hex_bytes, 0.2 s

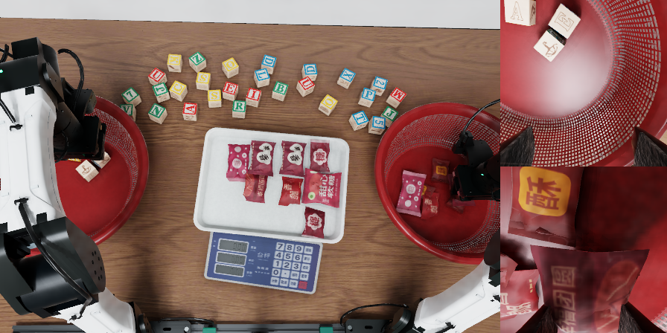R 494 868 269, -2 100 -2, 100 2 5, 37. L -276 728 292, 0 100 0, 100 0 1, 63. Camera 913, 4 94 35, 100 -4 0

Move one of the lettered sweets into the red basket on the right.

8007FD8417FA8078007F07FC800800800800800619
